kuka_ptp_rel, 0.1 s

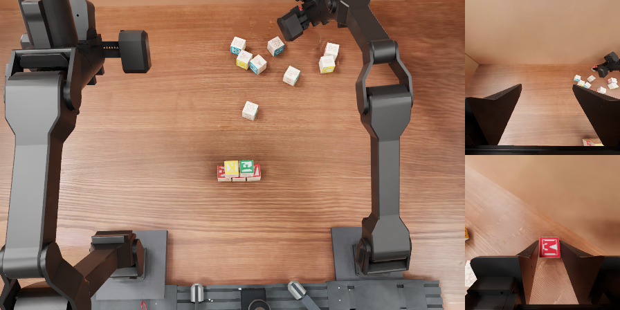R joints 5 149 123 -31 -19 -26, 614 -142 27, 49 36 -79, 59 -81 0, 30. L joints 1 69 74 -45 1 1, 350 251 314, 76 -1 -65, -2 -100 0, 86. Camera -49 32 894, 31 0 -95, -2 -100 -1

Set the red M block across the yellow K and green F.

R: PTP_REL {A1 0.06, A2 -0.84, A3 0.42, A4 -1.22, A5 0.04, A6 0.07}
R: GRIP(26.0)
